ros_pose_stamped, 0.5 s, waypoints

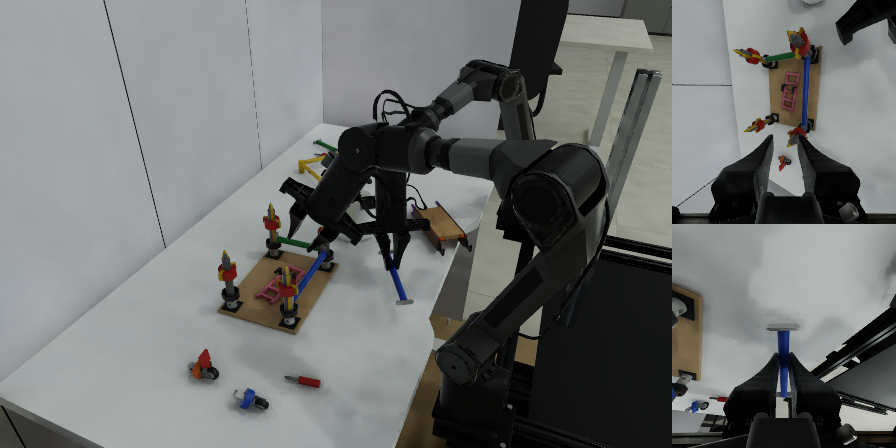R 188 88 49, -15 22 -96, -85 -52 1, 11. L 293 239 173, 50 -4 -86, -86 -4 -50, 31. Camera -31 842 643, 34 -77 -55, -91 -41 0
right_pose: {position: {x: 0.1877, y: 0.0877, z: 0.0495}, orientation: {x: -0.864, y: 0.485, z: 0.120, w: 0.061}}
right_gripper: {position: 0.0114}
left_pose: {position: {x: 0.2934, y: 0.2388, z: 0.1729}, orientation: {x: -0.693, y: 0.671, z: -0.203, w: 0.165}}
left_gripper: {position: 0.0309}

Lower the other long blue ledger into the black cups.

right_pose: {position: {x: 0.1909, y: 0.0855, z: 0.0590}, orientation: {x: -0.861, y: 0.490, z: 0.115, w: 0.067}}
right_gripper: {position: 0.0006}
left_pose: {position: {x: 0.2935, y: 0.2384, z: 0.1719}, orientation: {x: -0.694, y: 0.671, z: -0.200, w: 0.167}}
left_gripper: {position: 0.0316}
